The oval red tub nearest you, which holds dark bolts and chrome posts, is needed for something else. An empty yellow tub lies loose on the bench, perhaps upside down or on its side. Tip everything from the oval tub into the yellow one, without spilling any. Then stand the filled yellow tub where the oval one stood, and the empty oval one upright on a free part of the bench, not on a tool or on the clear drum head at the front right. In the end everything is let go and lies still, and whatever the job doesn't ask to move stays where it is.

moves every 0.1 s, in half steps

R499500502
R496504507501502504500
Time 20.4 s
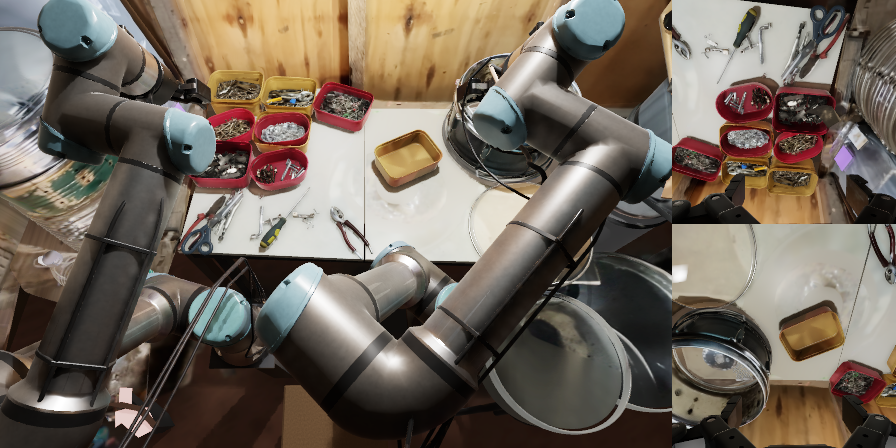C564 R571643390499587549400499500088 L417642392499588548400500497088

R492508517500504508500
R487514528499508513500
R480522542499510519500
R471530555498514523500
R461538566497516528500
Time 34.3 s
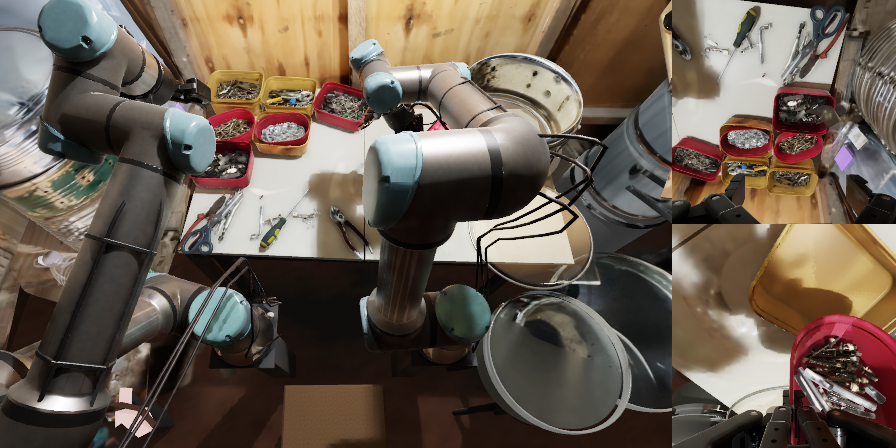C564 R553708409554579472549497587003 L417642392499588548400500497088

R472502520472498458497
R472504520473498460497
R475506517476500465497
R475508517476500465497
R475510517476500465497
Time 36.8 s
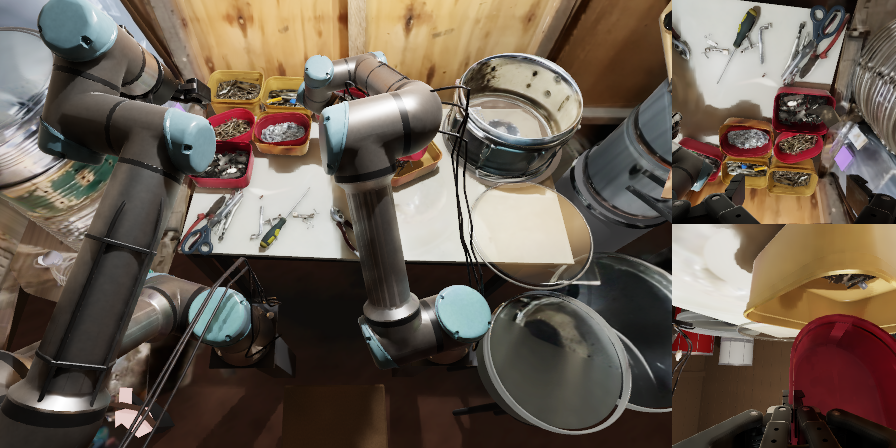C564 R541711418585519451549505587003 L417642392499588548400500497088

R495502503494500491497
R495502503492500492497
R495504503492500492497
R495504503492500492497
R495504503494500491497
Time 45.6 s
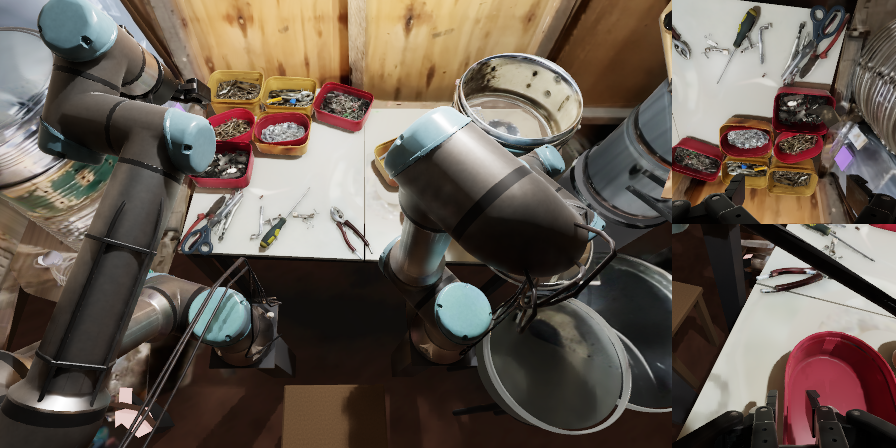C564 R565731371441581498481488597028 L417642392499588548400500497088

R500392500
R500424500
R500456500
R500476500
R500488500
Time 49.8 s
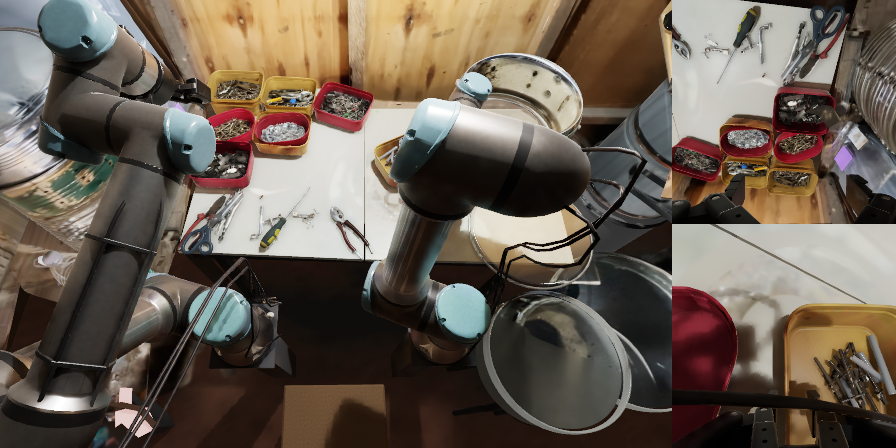C564 R556734415475597498458491590028 L417642392499588548400500497088

R500530500499500498472
R499522498499500498472
R499516498499500498472
R499510498
R499506498500500500484
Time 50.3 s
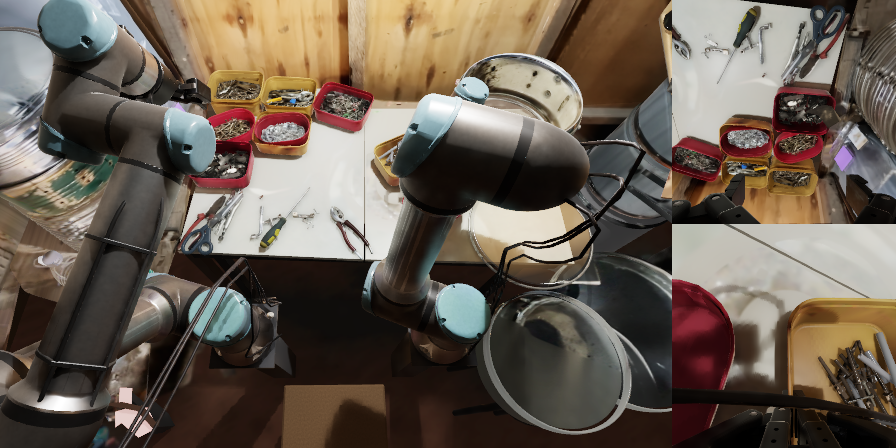C564 R556737415476597498458491590004 L417642392499588548400500497088

hold
R499494498
R501486498
R501458498
R502432499
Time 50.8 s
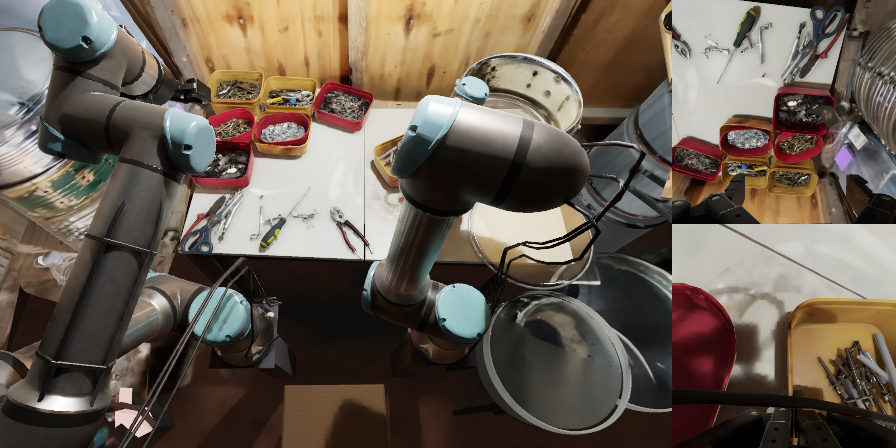C564 R555736414476597498457491590003 L417642392499588548400500497088

R502394501
R502366501
R502356501
R502354501
R502390499
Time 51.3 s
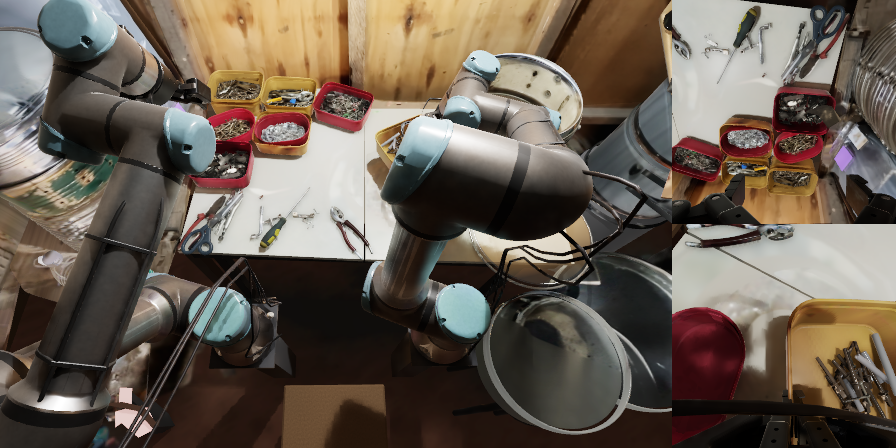C564 R556717414476597498457491590004 L417642392499588548400500497088

R502426499
R502458499
R502478499
R502488501
R501494502
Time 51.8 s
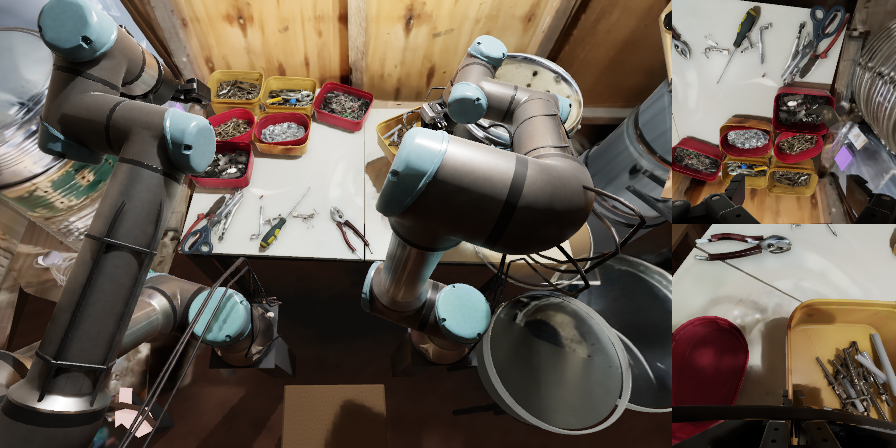C564 R556710414476597498457491590004 L417642392499588548400500497088

hold
hold
hold
hold
hold
hold
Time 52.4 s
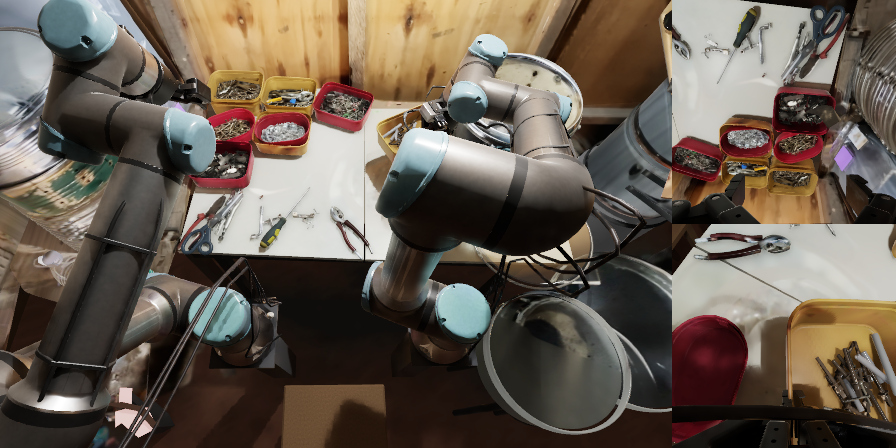C564 R556709415476597498457491590004 L417642392499588548400500497088

R499504498
R499504498
hold
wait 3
R496498501
R485500504499502498497
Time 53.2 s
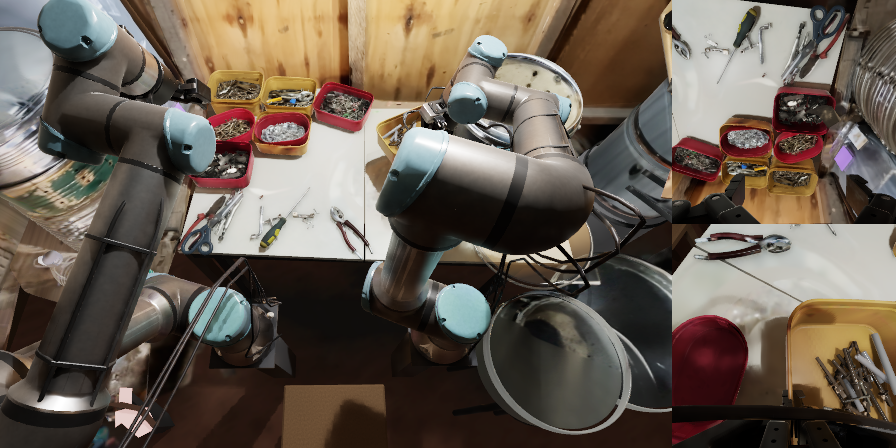C564 R556710415476597498458491590004 L417642392499588548400500497088

R464500512499506498497
R441502518499510496497
R413504525498514494497
R388504529498518492497
R362506532498522492497
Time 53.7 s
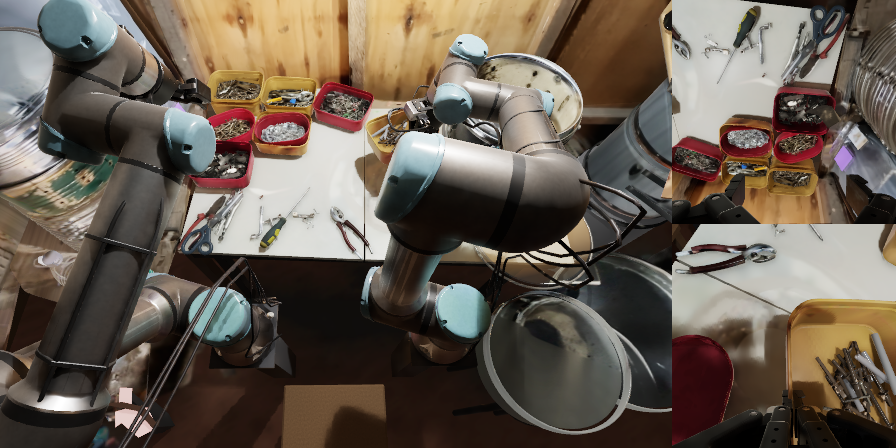C564 R546711417478597498463493592004 L417642392499588548400500497088

R338506530500524492497
R316508525500528494497
R299508515502530493497
R284508505503532495497
R273508493503534497497
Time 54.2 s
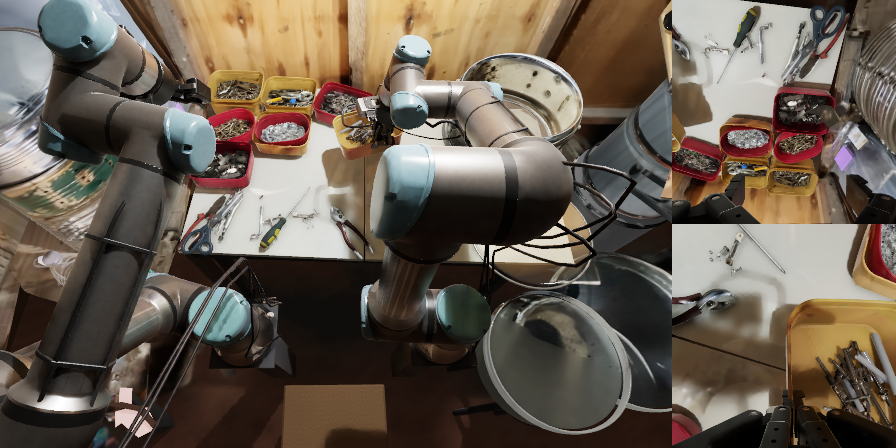C564 R518712420481598501476494597003 L417642392499588548400500497088

R265506481504534499497
R262506467504534501497
R265504454505532503497
R272504444503532505497
R286502434503530505497
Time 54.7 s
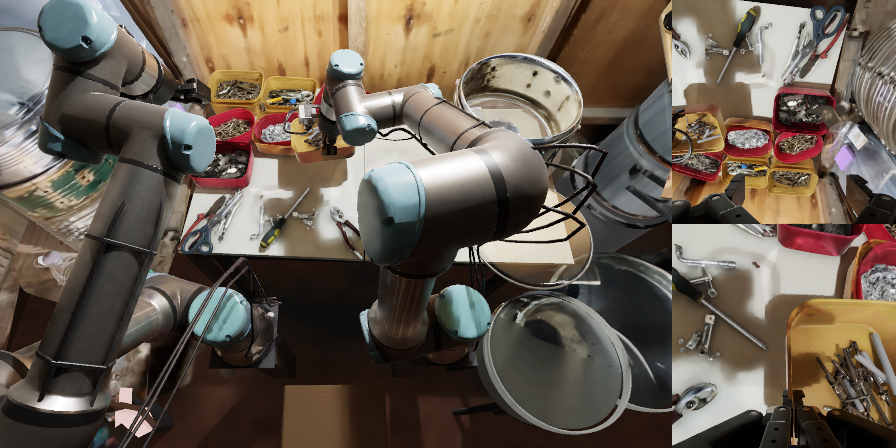C564 R486713416482598506492493599004 L417642392499588548400500497088

R304502430504528507497
R326502430502524508497
R350500434502522508497
R380500443502516506497
R412500457501512504497
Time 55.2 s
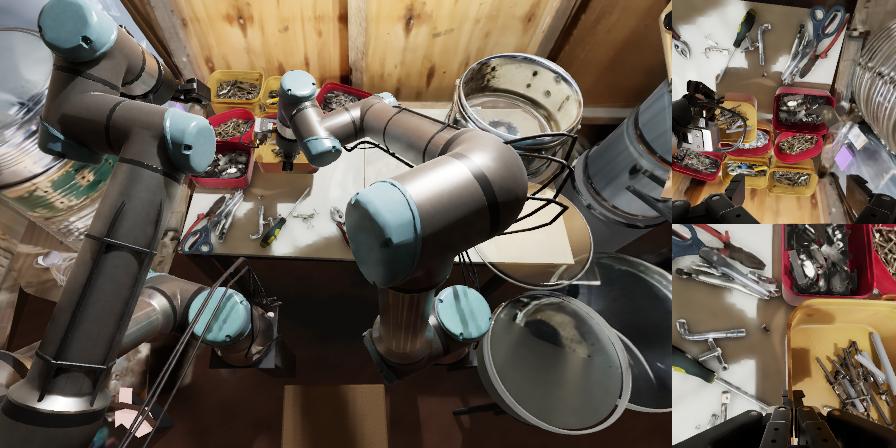C564 R458714405479597509506492599004 L417642392499588548400500497088

R445498473501508504497
R469498485
R484498494
R491498498
R496498499
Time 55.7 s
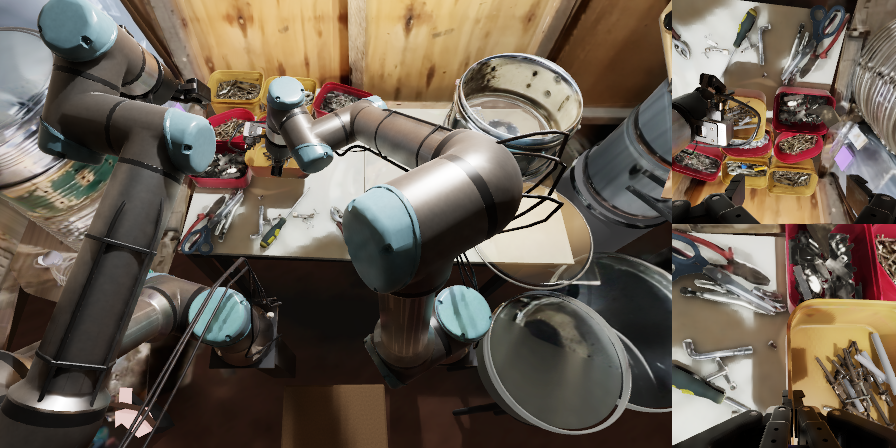C564 R453714402478597510509491599004 L417642392499588548400500497088

hold
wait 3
R501512504
R499524504
R498534507
R498544507
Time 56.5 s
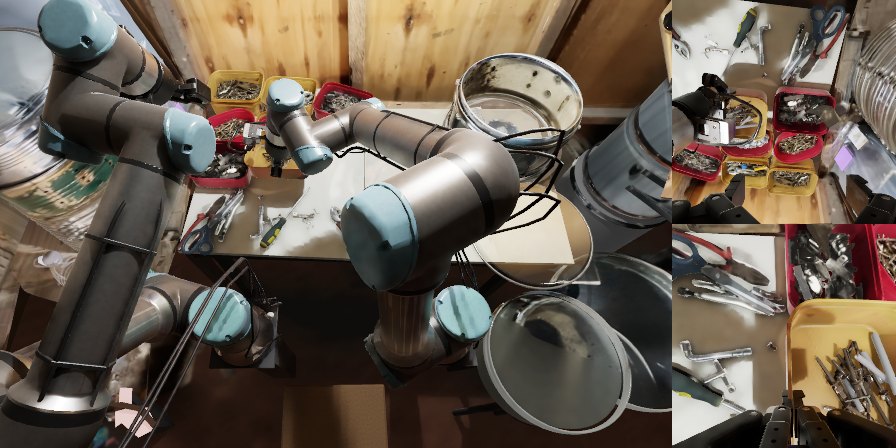C564 R452716403478597511509491599004 L417642392499588548400500497088

R498546507
R498548507
R497550505
R497550505
R497550505
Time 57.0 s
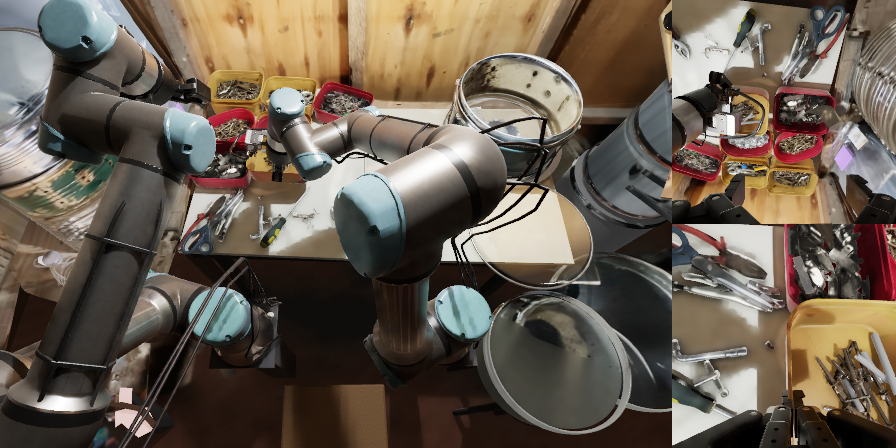C564 R452722404478597511509491599004 L417642392499588548400500497088

R497550505
R495550505
R495550503
R495548503
R497546503
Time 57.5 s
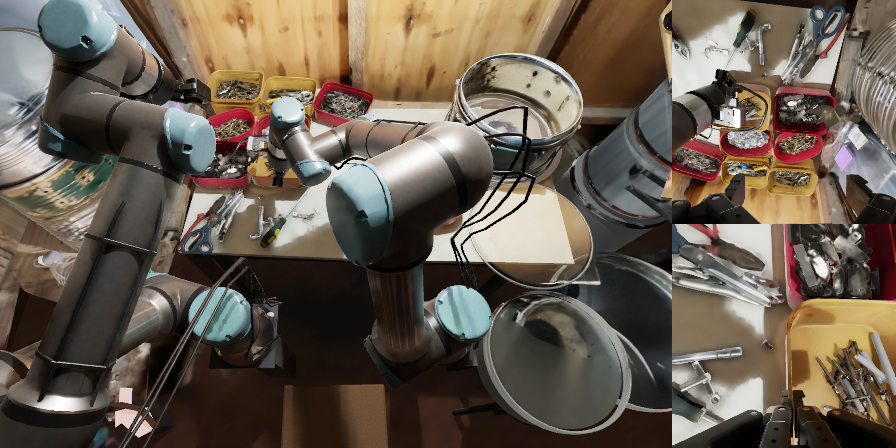C564 R451730405478597511509491599004 L417642392499588548400500497088

R495542505
R492538510
R494532508
R496528507
R497520505
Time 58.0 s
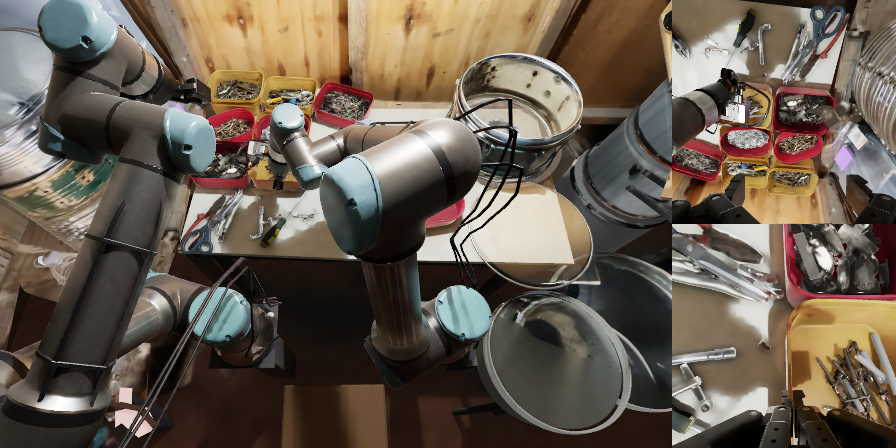C564 R450735406478597510509491599004 L417642392499588548400500497088

R499516502
R499512502499500498525
R500510500499500498525
R500508500499500498525
R500504500499500498525
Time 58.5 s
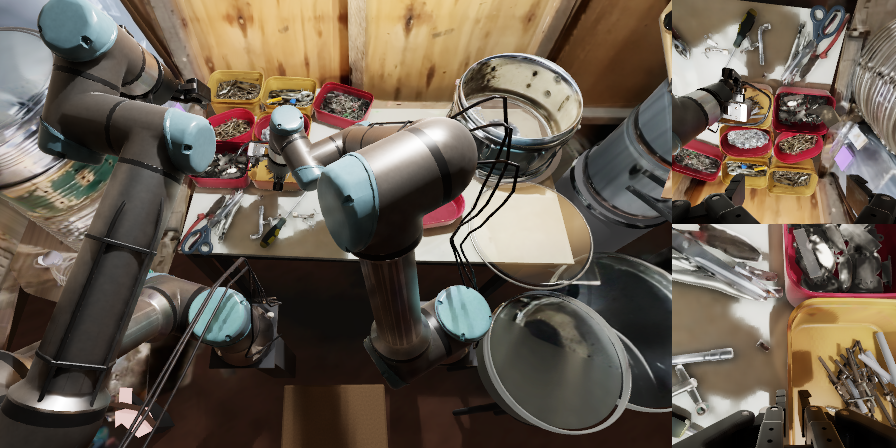C564 R450737406478597511509491599021 L417642392499588548400500497088

R500490500500500500514
R502476499
R502440499
R502402499
R501368502
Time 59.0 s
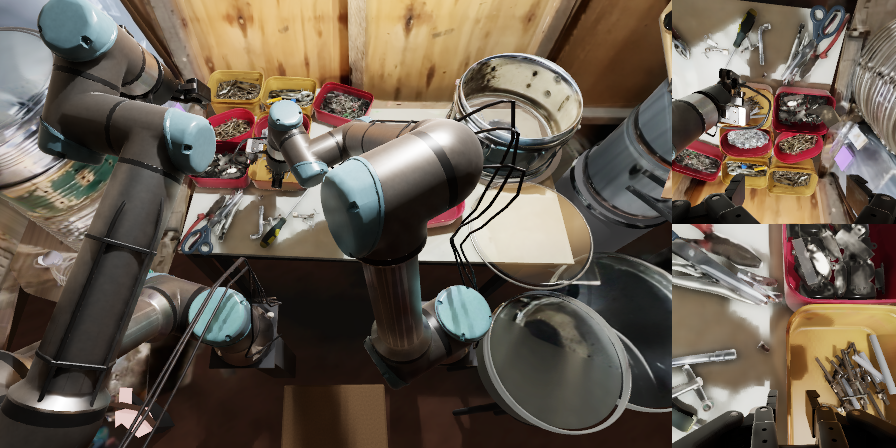C564 R450733406478597510509491599028 L417642392499588548400500497088

R500342500
R502326499500500500522
R502318499500500500522
R502358499500500500522
R502402499500500500522
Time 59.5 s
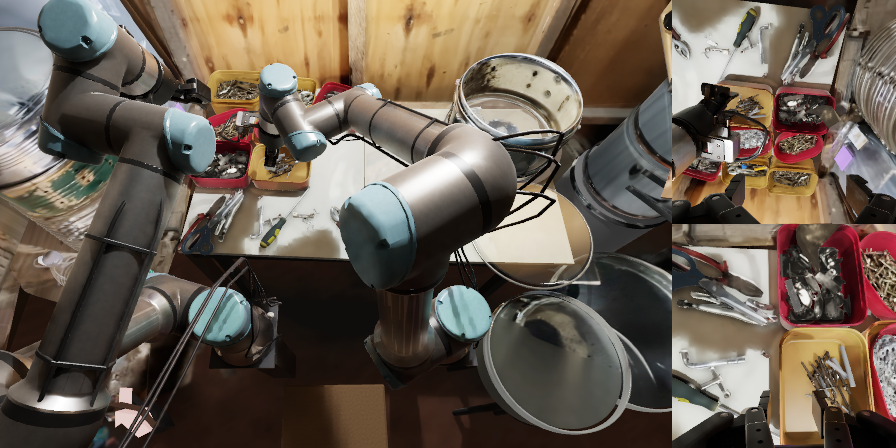C564 R449707406478597510509491599045 L417642392499588548400500497088

R502444499500500500510
R502472499
R502486499
R502494499
hold
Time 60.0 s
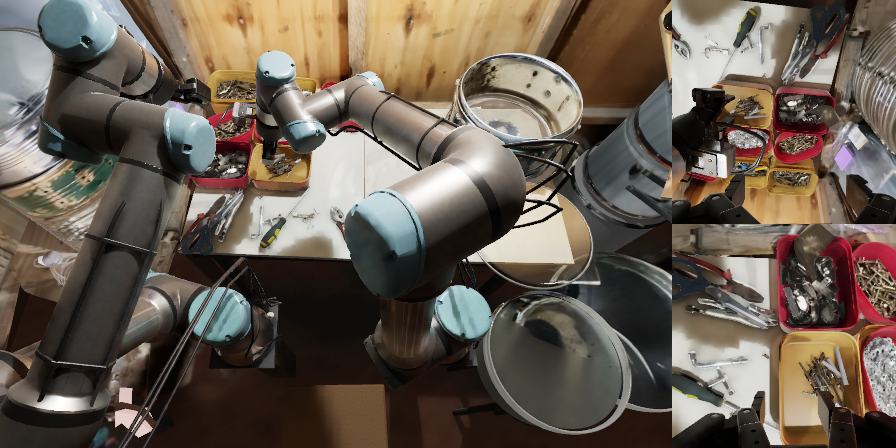C564 R450702406478597510509491599050 L417642392499588548400500497088

hold
hold
R500504500
R500504500
R500504500
hold
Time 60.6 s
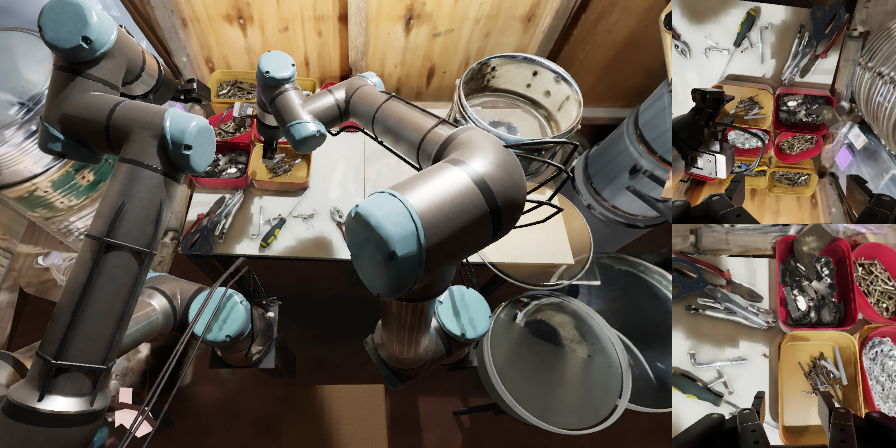C564 R450701406478597511509491599050 L417642392499588548400500497088

hold
hold
hold
hold
hold
hold
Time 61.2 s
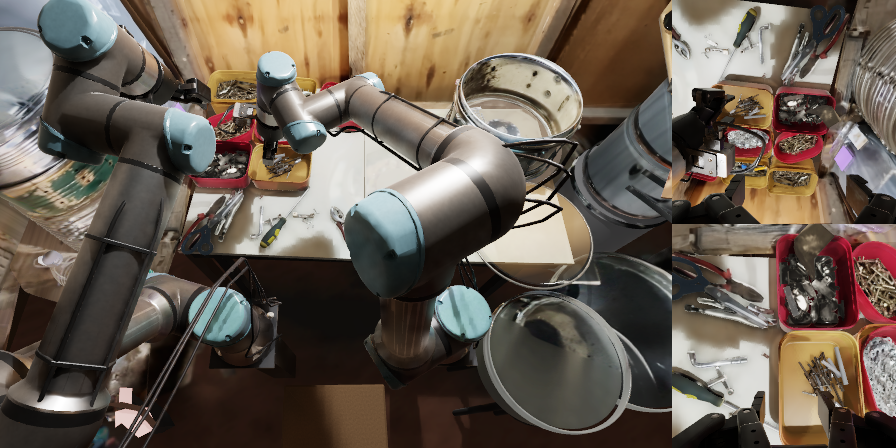C564 R450702406478597510509491599050 L417642392499588548400500497088

hold
hold
hold
hold
hold
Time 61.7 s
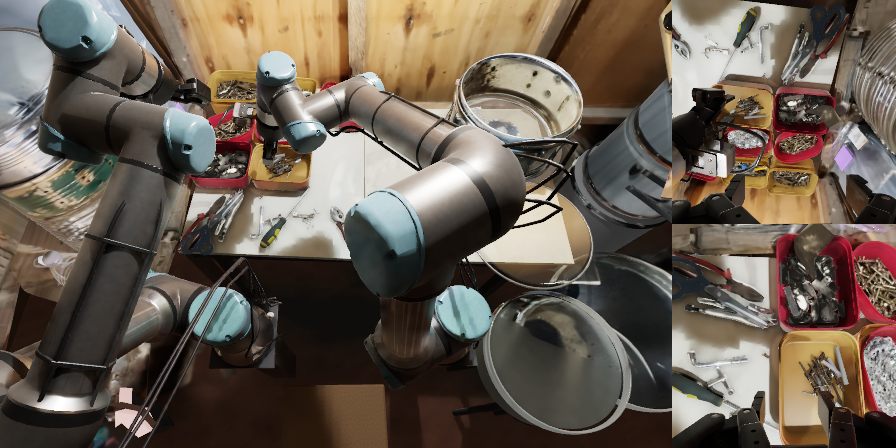C564 R450702406478597510509491599050 L417642392499588548400500497088

hold
hold
hold
hold
hold
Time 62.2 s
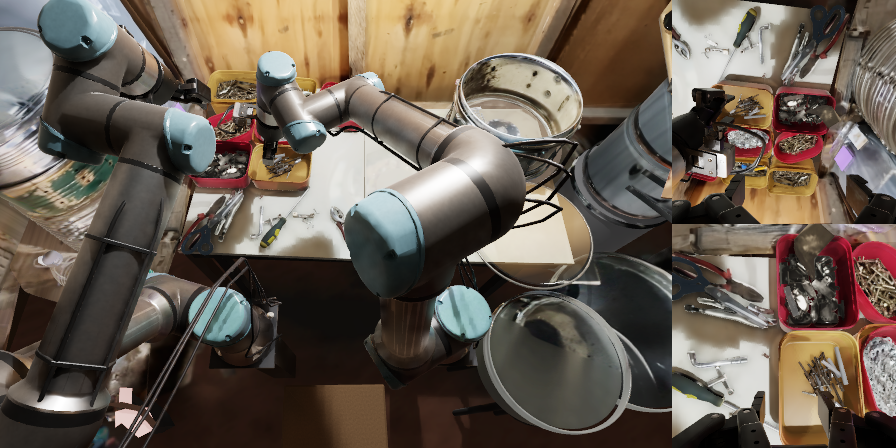C564 R450702406478597510509491599050 L417642392499588548400500497088

done
